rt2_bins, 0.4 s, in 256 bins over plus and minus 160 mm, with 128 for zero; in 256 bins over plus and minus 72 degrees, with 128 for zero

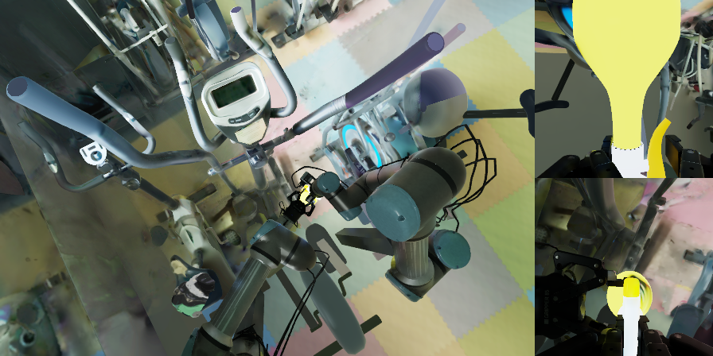R 381 -196 844, 1 0 -100, 32 -95 0, 16. L 391 -194 799, 31 -95 -1, 95 31 1, 57. Camera 357 71 2074, 16 -10 -98, -52 -85 0

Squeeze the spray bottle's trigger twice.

0 128 129 128 128 128 128 255 131 127 128 128 128 128 17
